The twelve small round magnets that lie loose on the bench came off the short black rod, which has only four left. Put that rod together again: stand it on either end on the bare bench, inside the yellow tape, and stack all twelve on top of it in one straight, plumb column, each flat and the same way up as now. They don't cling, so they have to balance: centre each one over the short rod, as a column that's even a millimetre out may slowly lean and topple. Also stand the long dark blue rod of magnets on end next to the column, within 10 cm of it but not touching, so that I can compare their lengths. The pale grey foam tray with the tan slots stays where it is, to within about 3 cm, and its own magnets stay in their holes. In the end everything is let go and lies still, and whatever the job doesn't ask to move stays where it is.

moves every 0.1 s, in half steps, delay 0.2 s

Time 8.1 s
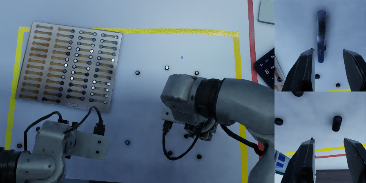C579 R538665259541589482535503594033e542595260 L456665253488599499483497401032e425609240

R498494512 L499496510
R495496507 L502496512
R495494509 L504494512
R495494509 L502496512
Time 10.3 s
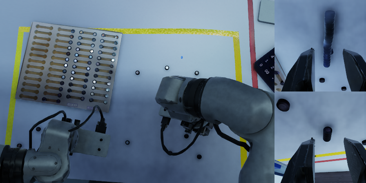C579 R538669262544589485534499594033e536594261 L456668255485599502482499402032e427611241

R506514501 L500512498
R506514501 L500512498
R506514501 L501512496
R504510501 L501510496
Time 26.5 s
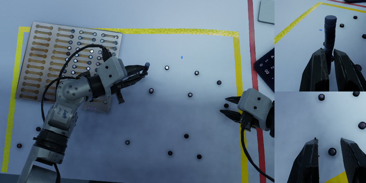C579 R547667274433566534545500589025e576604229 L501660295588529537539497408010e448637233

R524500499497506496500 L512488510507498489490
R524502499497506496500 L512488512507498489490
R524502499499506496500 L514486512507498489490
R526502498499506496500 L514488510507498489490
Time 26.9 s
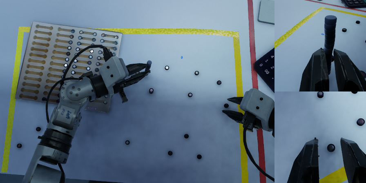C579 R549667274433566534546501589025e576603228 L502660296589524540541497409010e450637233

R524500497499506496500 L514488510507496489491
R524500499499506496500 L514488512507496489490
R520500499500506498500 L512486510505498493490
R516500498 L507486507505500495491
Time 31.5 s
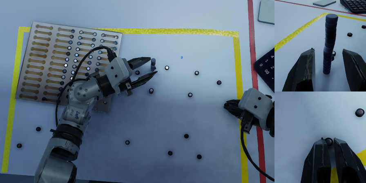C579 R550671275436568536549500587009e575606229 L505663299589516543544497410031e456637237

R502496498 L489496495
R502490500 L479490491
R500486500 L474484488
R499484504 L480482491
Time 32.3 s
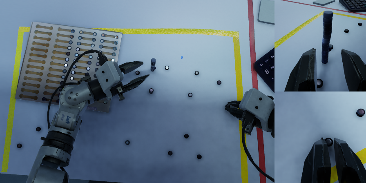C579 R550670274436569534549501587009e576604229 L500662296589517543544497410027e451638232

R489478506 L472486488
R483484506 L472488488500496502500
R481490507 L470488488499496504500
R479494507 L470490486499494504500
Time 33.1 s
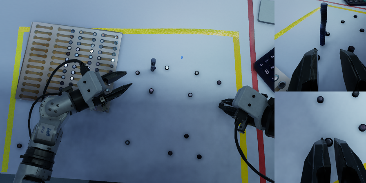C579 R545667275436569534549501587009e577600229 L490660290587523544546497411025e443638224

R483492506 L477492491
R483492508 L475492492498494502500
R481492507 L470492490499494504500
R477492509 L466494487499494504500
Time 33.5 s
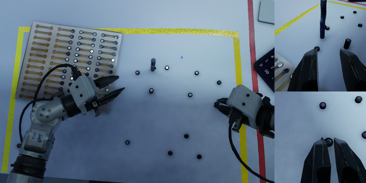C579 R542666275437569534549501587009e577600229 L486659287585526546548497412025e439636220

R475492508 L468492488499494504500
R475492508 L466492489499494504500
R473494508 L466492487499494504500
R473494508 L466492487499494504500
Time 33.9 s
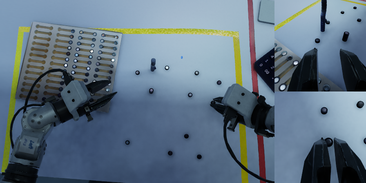C579 R540666276437570535549501587009e577600230 L481659284583529547550497413025e436635217

R477492507 L472492490499494504500
R479492507 L470492490499494504500
R475492508 L468494488499494504500e493494477
R473492508 L464494487497492507500e492492475
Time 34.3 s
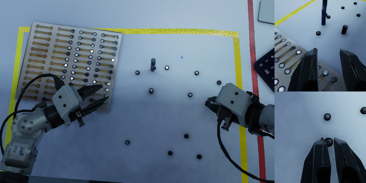C579 R537666276437570534549501587009e576600231 L476658281581532548552497414025e434633213

R473490508 L464494487499494506500
R473490508 L464494485497494508500
R473492508 L464494485499494506500
R471492508 L465492485499494506500
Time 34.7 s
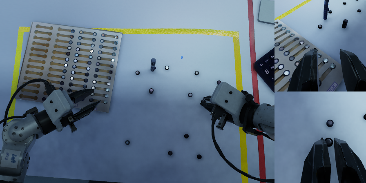C579 R534666277437570534549501587009e576600232 L471658279579536550555497416025e432632209

R475490508 L470494490499494504500
R475490508 L470492490499496504500
R475490508e498510500 L468494486497494505500
R473490508e498510500 L463494483497494507500
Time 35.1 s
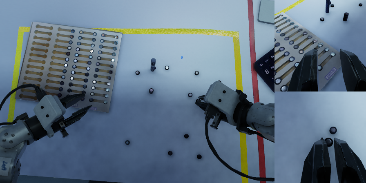C579 R532666277438570534549501587009e575600233 L467657276577539551556498417025e430630206

R471486512505500503492 L464494485497494507500
R471488512 L464494485499494506500
R471488510505498503492 L464494485497494507500
R469486510505498505492 L462492485499494506500
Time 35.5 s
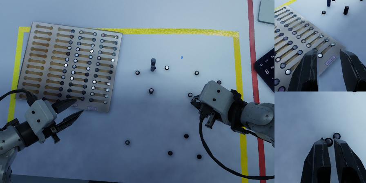C579 R528666277438571534549501587009e575602233 L462657273574543552559497419025e428627203

R473486510505498505492 L468492488499496506500
R473486510505498503492 L468494488499496506500
R473486512 L468494486499496506500
R471486510 L464496485499494506500
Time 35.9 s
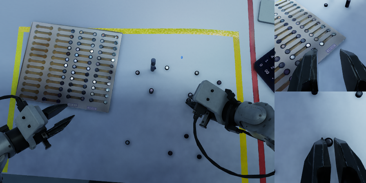C579 R526666277438570534549501587009e574603234 L457657270571546553560497420025e427624200

R469488508503500506492 L462494485499494506500
R469486510503500506492 L462494485499494506500
R469486510503500506492 L462496485497494507500
R469484510505500505492 L459498484497494507500
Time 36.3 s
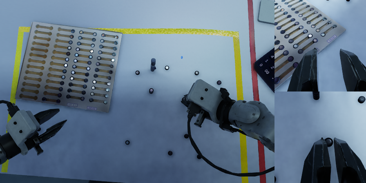C579 R523666278438571534548501588009e573603235 L452656267569549553562497422025e426622197

R473484510505500505492 L464498487497494507500
R473484510503500506492 L464500487497494507500
R473484510 L464502485497494507500
R473486510503500506492 L459504484497494507500
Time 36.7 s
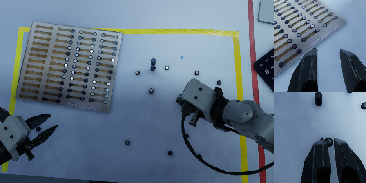C579 R520666278438571534549501587009e573604236 L448656265567552553564497423025e426620195

R473486510505500505492 L459504484497494508500
R473484510505498505492 L459506484497494508500
R473484510505498505492 L459504482497494508500
R473484510 L457506482495492509500
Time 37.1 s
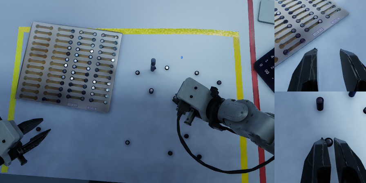C579 R518666279438571534549501587009e572605237 L443657262565554554565497424025e426619194

R475484508 L464504485497494508500
R477484509 L464508485497494508500
R477484509 L461510483497494508500
R475484510 L459512480495494509500
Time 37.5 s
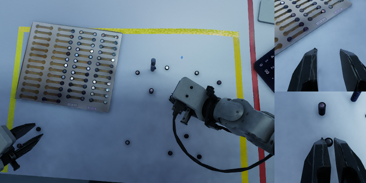C579 R516666279438571534549500587009e571605238 L439658260562557554567497426025e426618192

R477484509 L459514480495494509500
R477484509 L459514480495494509500e505502493
R475482510 L459514480495494509500
R475482510 L459512480495492509500
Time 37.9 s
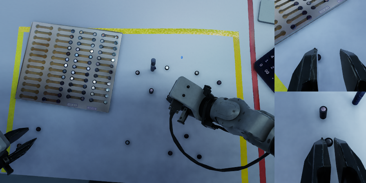C579 R514666280438571534549500587009e570605239 L435660258560560554568498427025e426617192

R477484507 L463510481495494507500
R479484507 L467508484497494507500
R479484509 L467510482495494507500
R479482509 L469508484497494507500
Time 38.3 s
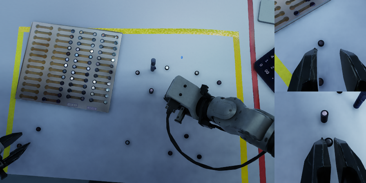C579 R513666280438571534549500587009e570606240 L430663255557563553570498429025e426618191

R479484509 L469510484497494507500
R483484510 L471508484497496507500
R481484509 L472506486497496505500
R483484510 L474506486497496505500
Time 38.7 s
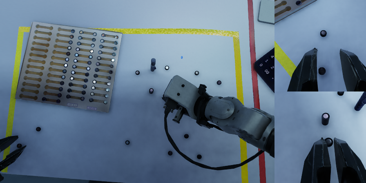C579 R512666280438571534548501588009e569606240 L427664253555564553571498430025e427618191

R483484510 L474504488497494507500
R483484510 L476504487497496507500
R483484510 L476504489497496507500
R483484510 L476504487497496505500
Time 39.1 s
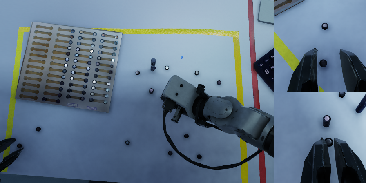C579 R511666280438571534548501588009e569606241 L425665252554566553572497430025e427618192

R485484510 L476502487497496505500
R485484510 L476502489499496506500
R485484510 L476502489499496506500
R483484510 L476502489499496506500
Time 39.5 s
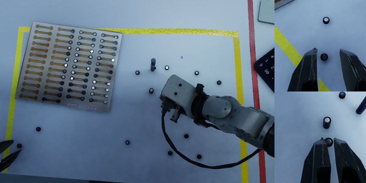C579 R510666280438571534548501588009e568607241 L424666251553566553572497431025e427618192

R487488508 L476504487497496505500
R489492506 L476504487497496505500
R493494505 L478504489497496505500
R494494503 L482500490497498507500
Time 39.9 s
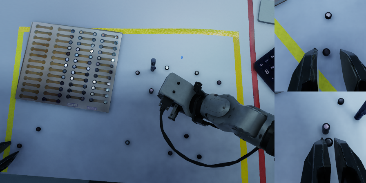C579 R509665281437569535548500588009e568607241 L422667250552567553573498432025e426618192

R496494503 L485498492499498504500
R494494503 L485498492
R494496503 L485498492
R496498501 L487498492
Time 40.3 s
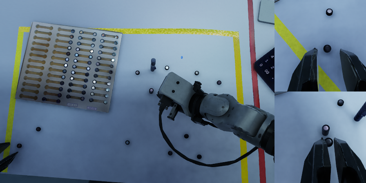C579 R508665282437569535548500587009e568607242 L421668250551568553573498432025e426619192

L489498493
L493498497
L496498499
hold
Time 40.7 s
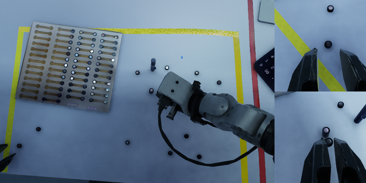C579 R508664282436569535548500588009e568607242 L420668249550568553574498432025e426618192

hold
hold
Le484474502
Le469450512
L504502501e463436523
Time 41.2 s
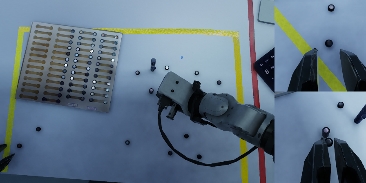C579 R508664282436569535548500588009e568607242 L419667248550569553574499432025e426617192

L506504501e471450526
L499506496
L495506493
L492502497
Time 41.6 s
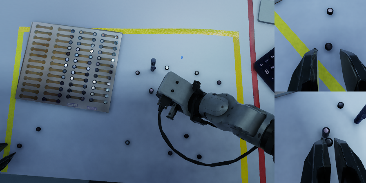C579 R508664282436569535548500588009e568607242 L420667249551568553573498431025e421610195

L492500499
L496498501
hold
hold
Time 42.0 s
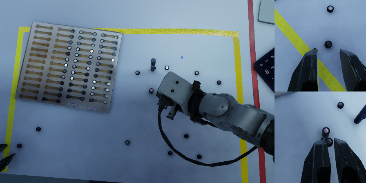C579 R508664282436569535548500588009e568607242 L420667249551568553573498432025e420608196

hold
hold
R496500501 L502504502
R494500503 L507508505
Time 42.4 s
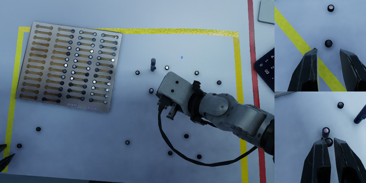C579 R508664282436569535548500588009e568607242 L420667248550569553574498433025e420608196

R490500503 L509510507
R491500505 L508512503
R493500507 L508510503
R495500507 L508510501
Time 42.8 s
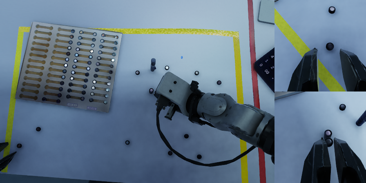C579 R507664282436568535548500588009e567607242 L420668250550568553574499432025e420608197

R495500507 L510510503
R493502507 L508510503
R493502507 L508510503
R491502507 L508512501
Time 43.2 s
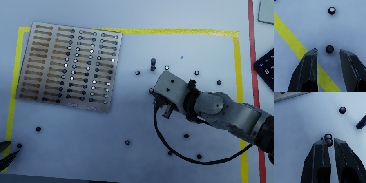C579 R505664283436568535548500588009e566608243 L421669251550568553574499432025e420609197

R491502507 L508512499
R493502507 L506510499
R497506505 L504510499
R501508504 L502510500
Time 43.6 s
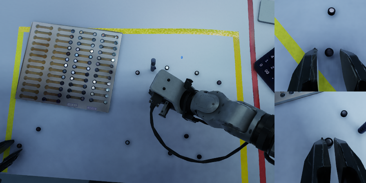C579 R504665283436568535548500588009e565608244 L422671251550568553574499432025e420610197

R501508504 L500508498
R500506502 L501506496
R500504498 L501504496
R502504498 L502504498
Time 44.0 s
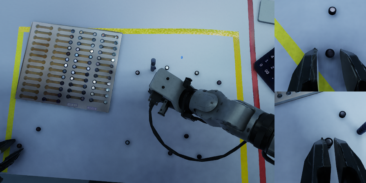C579 R503665284436568535549500587009e564609244 L423671251550568553574499433025e420611198

R502504498 L502504498
R502504498 L502504498
hold
hold
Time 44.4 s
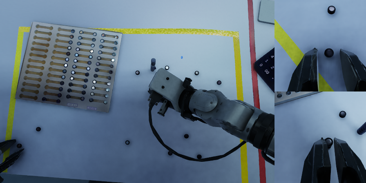C579 R503665284436568535549500587009e564609244 L423672251550569553574499432025e421611198

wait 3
R500500500500500498517 L500500498498500500475
R500500500500500500517 L500500498498500500475
R498500498498500500512 L500500498498500500489
L500500498498500502492
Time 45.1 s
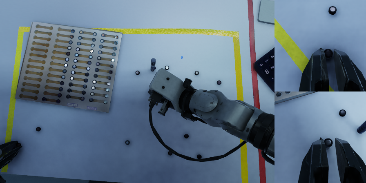C579 R504666284436569535549500587018e564609244 L423672252550568553574499433010e421611198

L500500498498500502492
L500500498500500500492
hold
R504496499 L502488502
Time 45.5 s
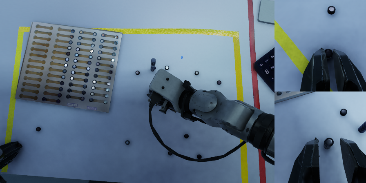C579 R504666284436569535549501587024e564609244 L423672251549569553574499433009e420610197

R510496497 L505476503
R513496494 L507466507
R511496492 L509462519506500499492
R511498490 L518472524508502499492
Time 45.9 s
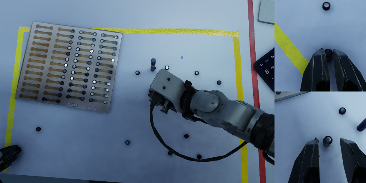C579 R505666284437569535549500587024e565609244 L423671249550571550574497432009e420608197

R511498490 L526482527506504499492
R511500490 L532486524506504499492
R510500488 L533490522504504499492
R510500488 L533490522504504499492
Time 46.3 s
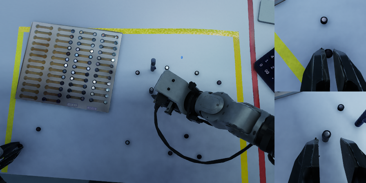C579 R506665283437569535549500587024e566608243 L426667251550570550573497431009e419605197

R512500488 L533490522504506499492
R510502488 L535492519504506499491
R510502488 L529494516
R510504486 L531494516
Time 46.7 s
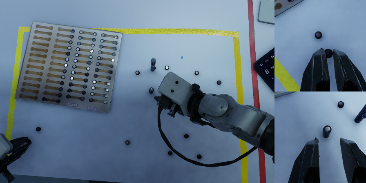C579 R508665282436569535549501587024e568607242 L431667254551570549571497429009e418603198

R512504484 L533492518504504499492
R512504482 L535492519504506499492
R511502480 L535494519504508499492
R511504480 L535494519504506499491
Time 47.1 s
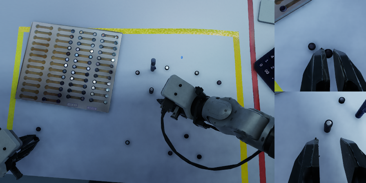C579 R510665280436569535549501587024e569606240 L436666256552570548570497428009e418603199

R511504480 L537494517504506499492
R512504482 L537492517502506500492
R510504484 L533492516502506500492
R510504482 L533494516502506500492
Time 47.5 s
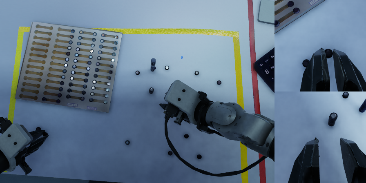C579 R511665277436569535549501587024e571606238 L442666258554570547568498427009e418603201

R511504480 L535494515504504497492
R515504478 L537492517504506497492
R513504478 L537492517504506499492
R513504478 L537494517502506500491
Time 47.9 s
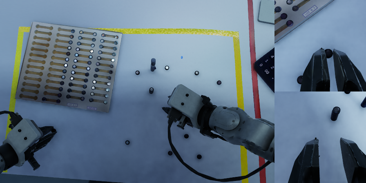C579 R513665275436568535549501587024e572605237 L446666260555570545566498425009e417604203

R513504478 L538494515502506500492
R513506476 L538494515502506500492
R511506478 L532494512504506499492
R511506478 L532494514504506497492
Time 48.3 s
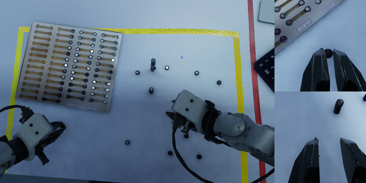C579 R515665272436568535549501587024e573604235 L452666263556570544564498423009e417606206

R513504478 L535492515504506497492
R513504476 L539492517502506498492
R513504476 L538492513
R513506476 L540492512502504498492
